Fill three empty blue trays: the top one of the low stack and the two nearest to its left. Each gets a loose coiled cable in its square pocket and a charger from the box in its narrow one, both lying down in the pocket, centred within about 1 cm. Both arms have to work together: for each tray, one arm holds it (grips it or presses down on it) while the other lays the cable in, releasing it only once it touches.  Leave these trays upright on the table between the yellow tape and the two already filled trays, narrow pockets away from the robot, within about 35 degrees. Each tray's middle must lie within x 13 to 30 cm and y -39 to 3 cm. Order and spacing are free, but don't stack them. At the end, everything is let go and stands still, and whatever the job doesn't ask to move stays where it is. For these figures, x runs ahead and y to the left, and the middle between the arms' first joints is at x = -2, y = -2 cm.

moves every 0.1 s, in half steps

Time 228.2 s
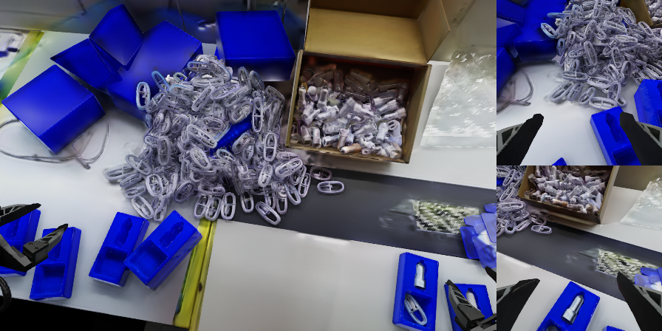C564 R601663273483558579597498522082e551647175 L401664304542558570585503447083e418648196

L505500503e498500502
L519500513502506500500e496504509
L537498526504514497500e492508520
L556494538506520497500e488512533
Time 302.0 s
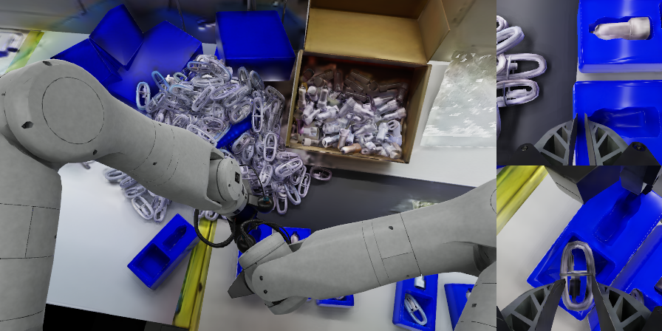C564 R504699280490598514584501554029e579595274 L506705310534594497492500400009e446574300

R498518498 L498508500
R497516496 L500504500
R498518498
R500518498
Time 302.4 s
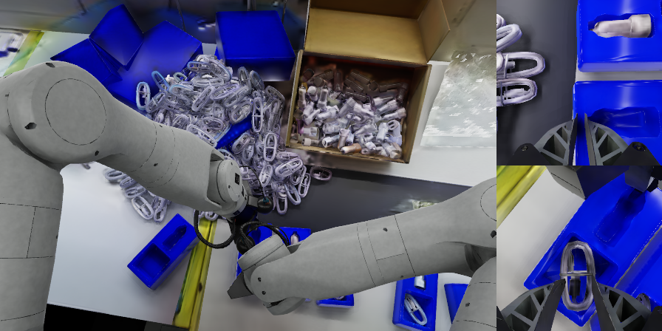C564 R503702280490599514584501554029e578597274 L506706309534594497492500400009e447574300

R500516498
R500516498
R500516498
R500514498
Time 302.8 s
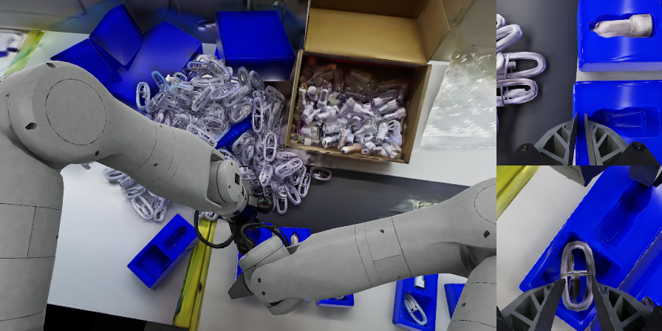C564 R503704280490599514584501554029e577598274 L506706309534594497492500400009e447574300

R498512498
R498512498
R500512498
R500512498
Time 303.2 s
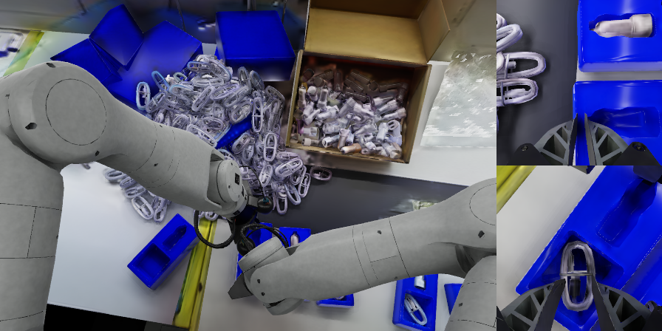C564 R503706280490599514584501554029e577599274 L506706310534594497492500400009e447575300

R500512498
R498510498
R499510496
R500510498
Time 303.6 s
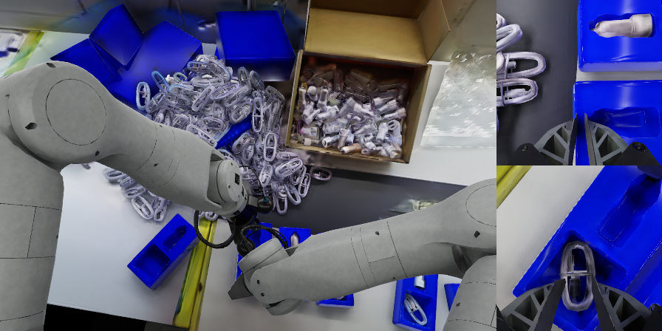C564 R503707280490599514584501554029e577600274 L506706310534594497492500400009e447575300

R500512498
R498512498
R497512496
R500508498
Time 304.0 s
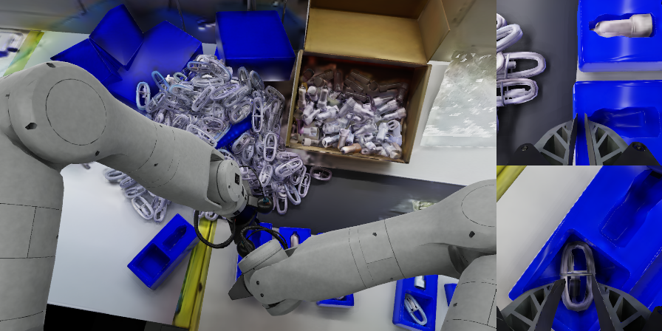C564 R503709280490599514584501554029e576601275 L506706310534594497492500400009e447575300

R500504498
R500504498
R500504498
R500504498
R500504498
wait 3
R502502498500500500514
R502502498500500500508
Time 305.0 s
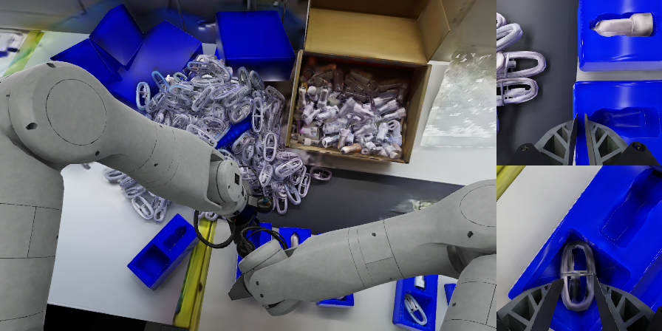C564 R503710280490599514584501554035e576601275 L506706310534594497492500400009e447575300

hold
hold
hold
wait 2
R500494500 L498500500500500500528
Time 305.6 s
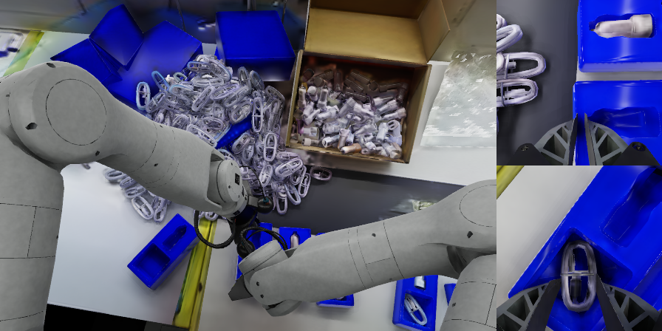C564 R503710279490599514584501554037e576601275 L506706310534594497492500400012e447575300

R500488500 L498500500500500500528
R500478502 L498500500500500500520
R499472504
R497464505 L500480502
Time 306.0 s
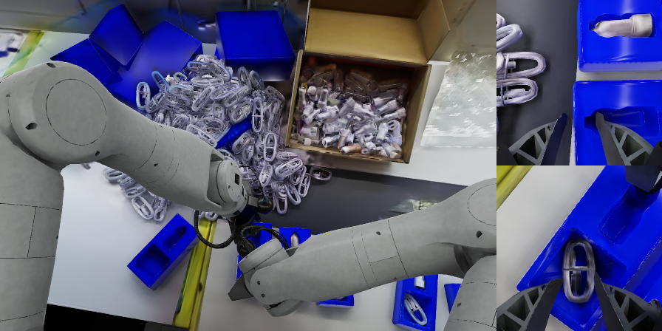C564 R503706279490599514584501554037e577599274 L506705309534594497492500400035e446573299

R499456504 L500460500
R505442515502500500485 L462442501
R513434526502500500485 L420434499
R519430558502500502492 L401432502500498502540
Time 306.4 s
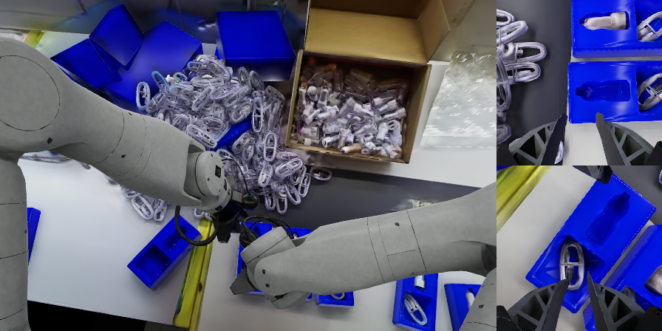C564 R505695282490599513584501554023e581591273 L496695308534594496491499400042e438563296

R521430581 L403430504502498500540
R524428597 L405430504502498500532
R524428597 L403430502502498500513
R526428597 L405428504502498500505
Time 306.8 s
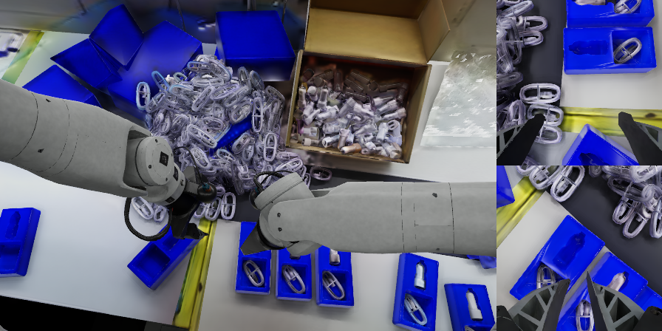C564 R511681299490599513584502555023e585581269 L476681307533594496491499400081e424550288

R526428597 L403430502
R513456561 L444456506
R502482524 L485484507
hold
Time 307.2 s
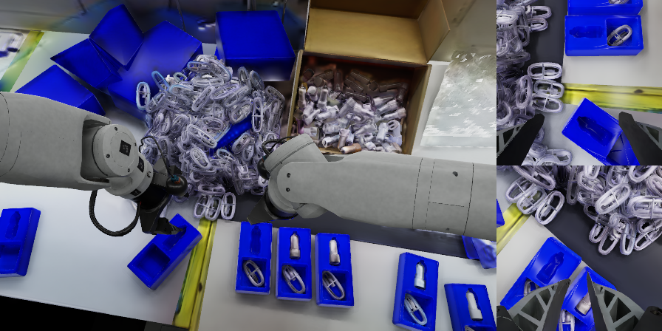C564 R513674309490599514584501554023e585577268 L466674307533594497492500400081e417543280

hold
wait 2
R498498509e498500502
R497502527501508504500e497506505
R498506553500516508500e495514507
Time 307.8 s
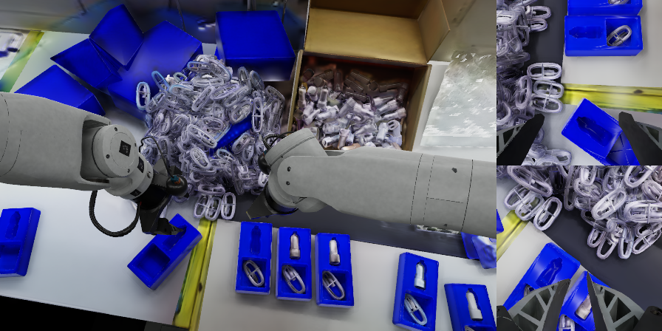C564 R513674313489598515586503551023e585578268 L466674307533594497492500400081e416543280

R502510575500522512500e494520509
R508512596501528516500e492526512
R515514613501534518500e490532512
R527516621504536520500e488536512
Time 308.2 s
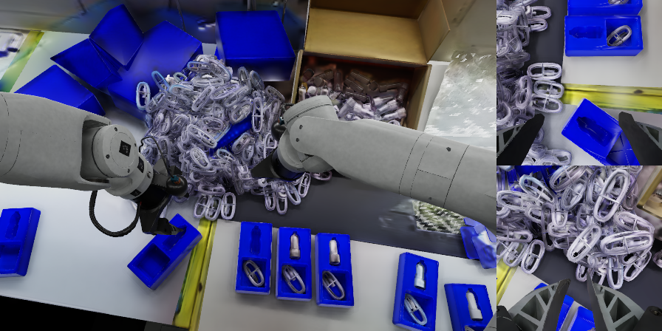C564 R515676333480596518594514532023e583584271 L466674307533594497492500400081e416543280

R535516622504538522500e488536512
R549518619506538519500e486538511
R556518612505536517500e486538511
R563518600505534515500e485536509
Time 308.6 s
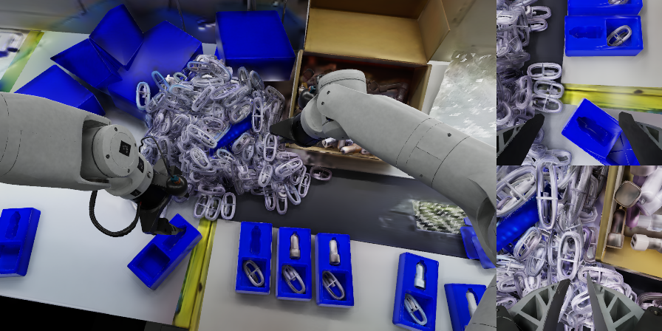C564 R524679356472592528596527508023e580591273 L466674307533594497492500400081e416543280

R563518584505532515500e489532506
R557516567506526511500e491528504
R547514546503520507500e493522503
R528508527501512506500e494514503
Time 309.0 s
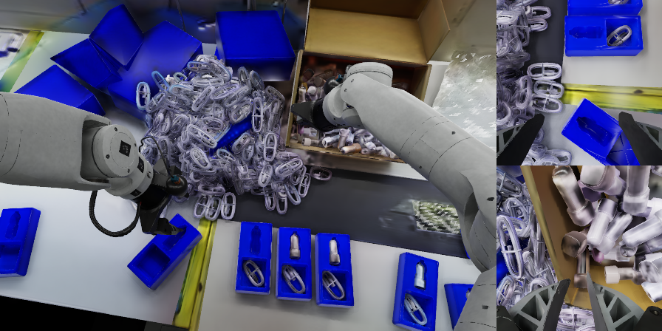C564 R535682369470588536594534492023e579595274 L466674307533594497492500400081e416543280

R510504510e496506501
hold
R496502499
R496502499
R498502498
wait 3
R496512501
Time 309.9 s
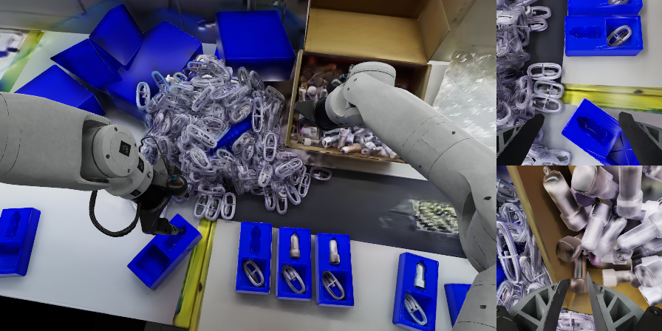C564 R535682369470588536593535491023e578596274 L466674307533594497492500400081e416543280

R492524501
R492530501500502498500
R494530501
R494532501500502498500
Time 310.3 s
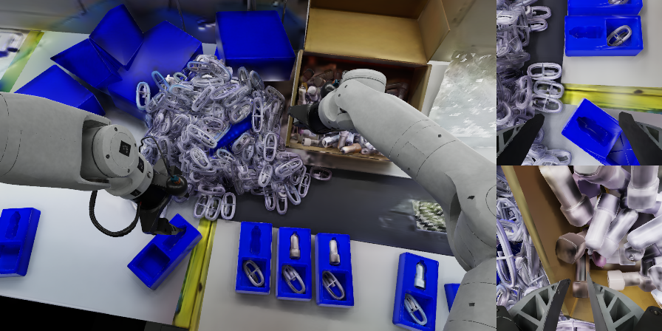C564 R533687370470588537593535490023e576599275 L466674307533594497492500400081e416543280

R496532501
R496530501500502498500
R499528504
R499530504
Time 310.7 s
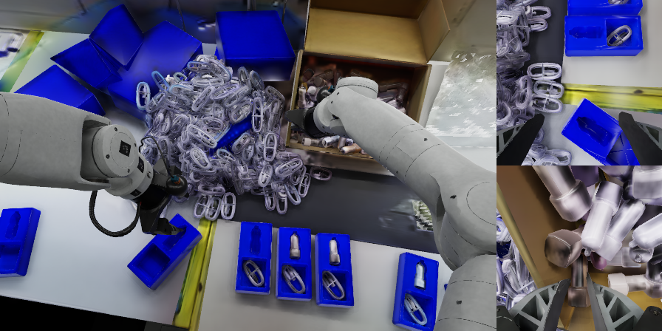C564 R532693371471588538593535489022e573602276 L466674307533594497492500400081e416543280

R499530504
R498524502
R496516503
R496508501500500500486
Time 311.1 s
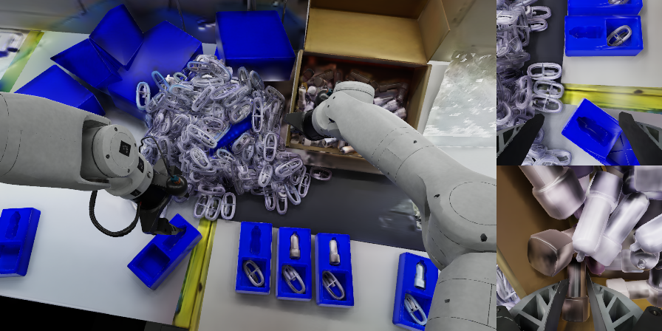C564 R532697372472588538593535489020e571604277 L466674307533594497492500400081e416543280

R498504498500500500486
R500502498500500500491
R500502498500500500491
R500502498500500500491
R507472480
R516442464
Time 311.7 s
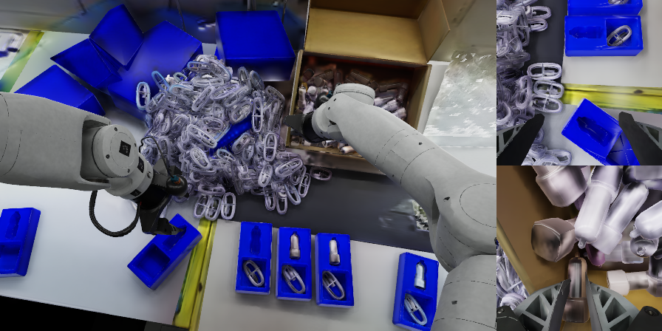C564 R533694369472589537593534488018e574602275 L466674307533594497492500400081e416543280

R498420447
R473418432
R459418420
R463418420
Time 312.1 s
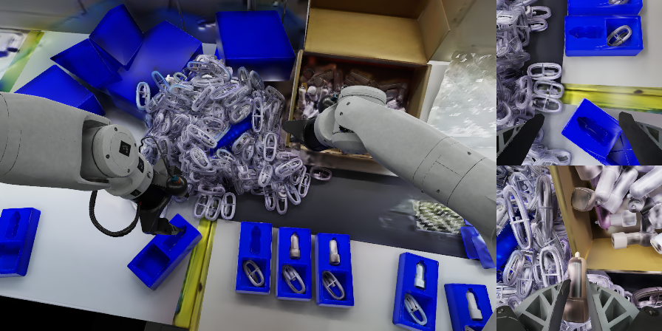C564 R529679354472589537593534488018e587594267 L466674307533594497492500400081e416543280

R477448455
R492480489
R505496503
R505496503
R505496503
R505496505
R503496504
R503498504
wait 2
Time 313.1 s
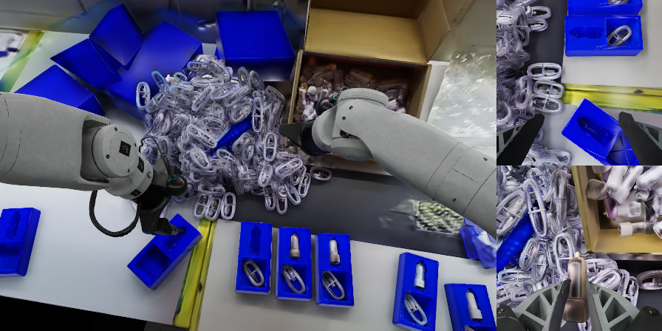C564 R527675350472588538593535489018e590591264 L466674307533594497492500400081e416543280

R495504497e498500502
R482518481501498494490e495502505
R461538452500494488490e490506510
R439552426499492486490e485508515
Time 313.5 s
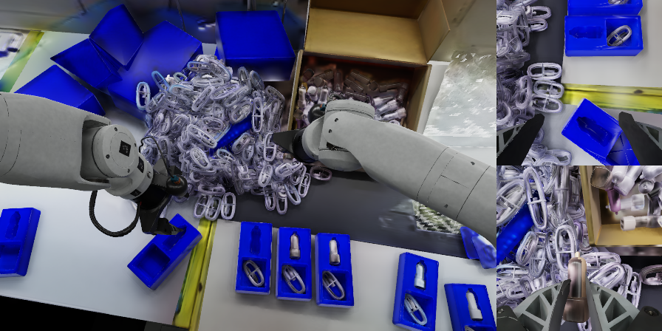C564 R523678346477589539595530490018e589592266 L466674307533594497492500400081e416543280

R433562403501492484490e483510517
R433560382499490484490e479512518
R434554366497490486490e479514518
R444544362498492488490e479514518
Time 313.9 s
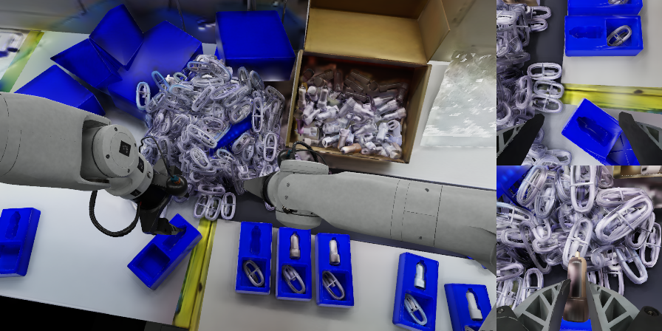C564 R511688324485590541598519494018e585594269 L466674307533594497492500400081e416543280

R452536363496492491490e479512516
R465526378495494495490e482510514
R477518400495496497490e487508508
R488510435e491506506
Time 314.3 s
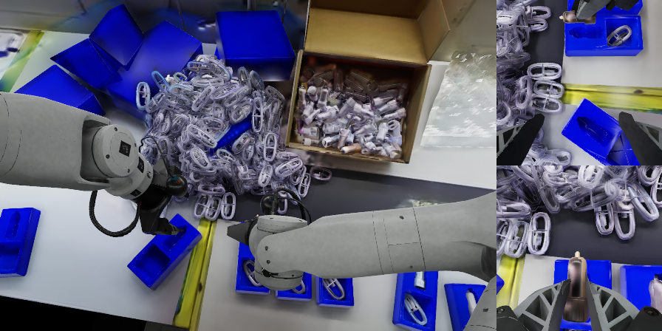C564 R505692303488591539599515495018e582596271 L466674307533594497492500400081e416543280

R494506467e496504503
R498504488
R499504494
R499504494
R499504494
R499504494
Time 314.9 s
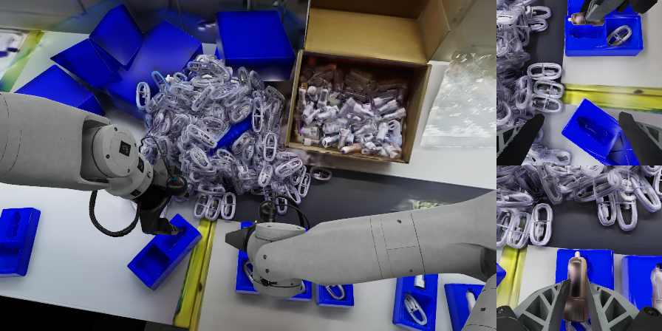C564 R504693301488591539599515496018e582596272 L466674307533594497492500400081e416543280

R501504494
R501504496
hold
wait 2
R500512500
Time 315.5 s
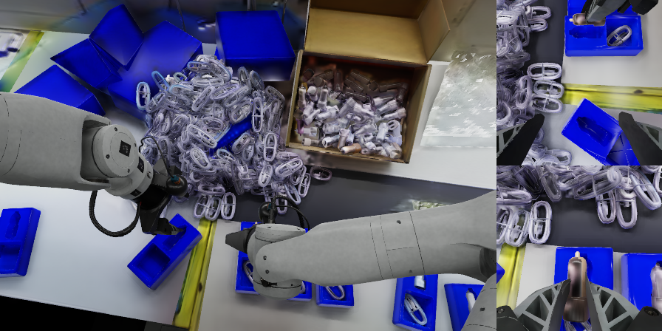C564 R504693300488592538599515496018e581596272 L466674307533594497492500400081e416543280

R500524500
R502530502
R502530502
R500528502
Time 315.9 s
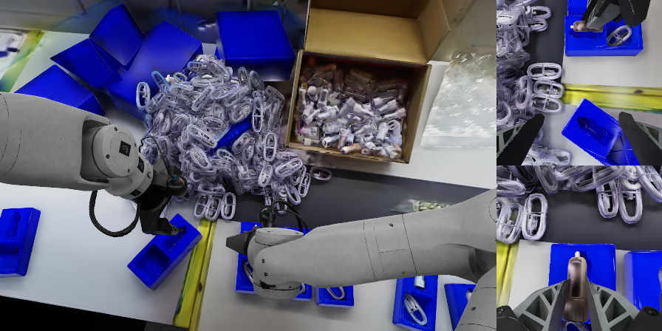C564 R504699300488592538599515496018e580599272 L466674307533594497492500400081e416543280

R500522502
R500514502
R500510502
R500510502
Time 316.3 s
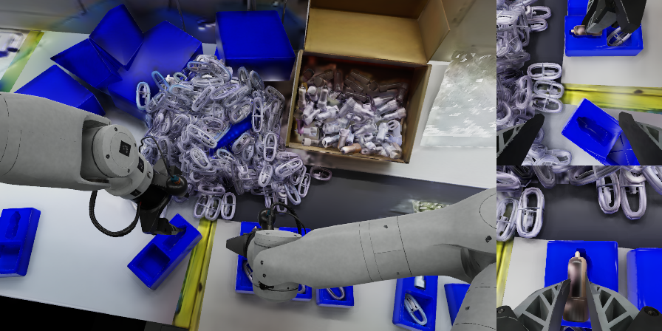C564 R504702300488592538599515496018e579601272 L466674307533594497492500400081e416543280

R501506504500498500514
R501502504500500500508
R503500504
R503500504
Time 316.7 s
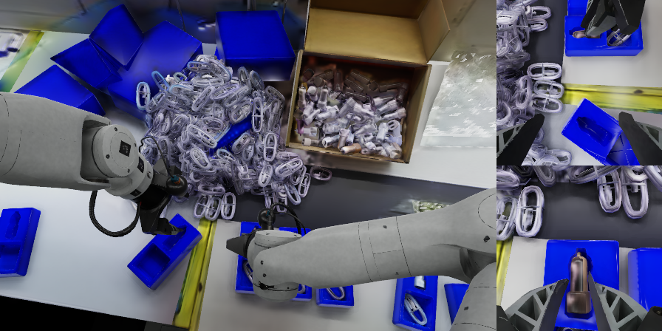C564 R504702300488592538599515497026e579601272 L466674307533594497492500400081e416543280

hold
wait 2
R500482502
R500464502
R506436523500498502540
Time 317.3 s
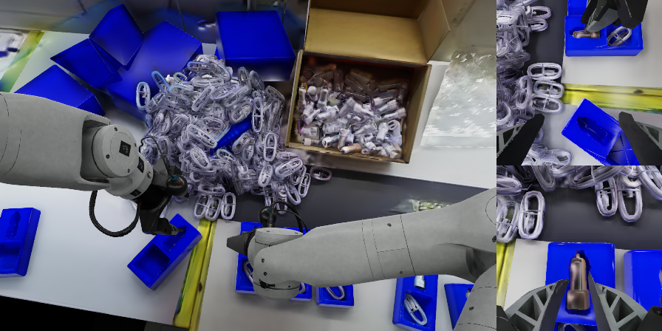C564 R505698301488592537599514497032e581598272 L466674307533594497492500400081e416543280

R518420543500498502540
R521410559502502502540
R519410556502500502523
R521410555504500501511
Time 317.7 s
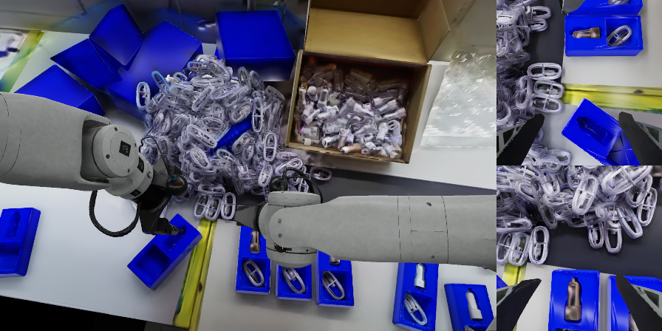C564 R510682310488592536599514497080e586588268 L466674307533594497492500400081e416543280

R522410555
R513446534
R503478518
hold
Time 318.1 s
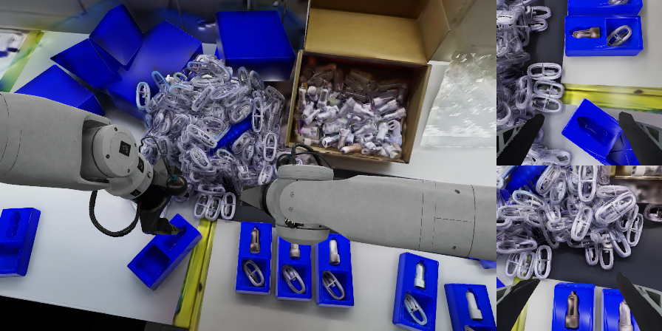C564 R512673316488592538599515497082e589583266 L466674307533594497492500400081e416543280

hold
hold
hold
hold
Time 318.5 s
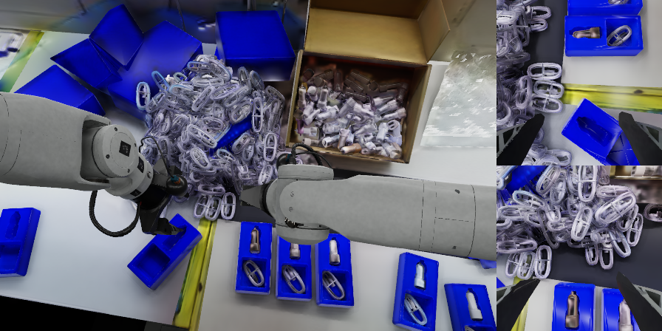C564 R512673316488592538599515497082e589583266 L466674307533594497492500400081e416543280

hold
hold
hold
hold
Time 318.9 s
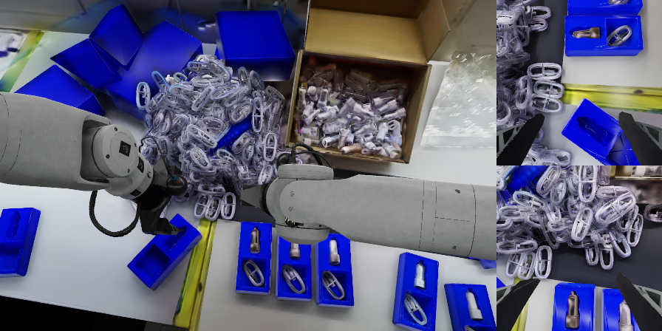C564 R512673316488592538599515497082e589583266 L466674307533594497492500400081e416543280

hold
hold
hold
hold
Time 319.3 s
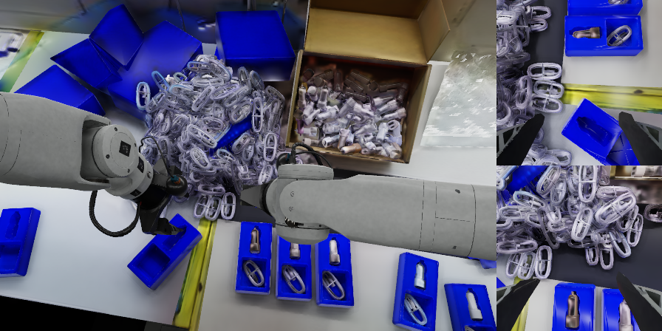C564 R512673316488592538599515497082e589583266 L466674307533594497492500400081e416543280

done
